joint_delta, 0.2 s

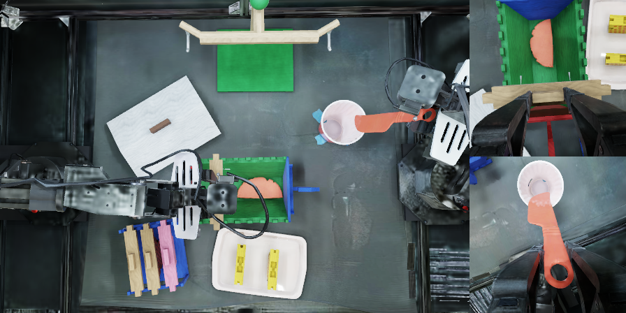R joints -34 -38 24 1 88 -11, 113 -294 278, 13 23 -96, 93 -37 4, 21. L joints -3 -7 22 2 44 -5, -18 58 171, 0 -48 -87, -100 0 0, 33. Camera 5 0 900, 7 2 -100, -1 -100 -2

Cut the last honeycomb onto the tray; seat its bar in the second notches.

R498503496505494502479 L498508509502495497467
